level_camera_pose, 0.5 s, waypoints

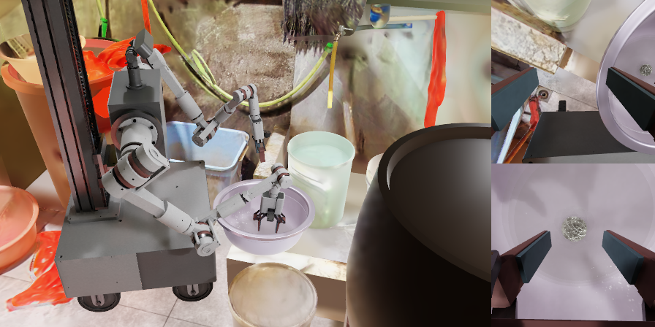R 88 1304 1442, -8 99 9, -99 -9 6, 62. L 66 1157 1740, 13 99 -5, 18 -8 -98, 77. Camera 1618, 0 56 83, 100 0 0
R522826610492599509401491506062 L516789685513599495518492402077

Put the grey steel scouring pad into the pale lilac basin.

R522792604492599509401492507062 L516789685513599495518492402078
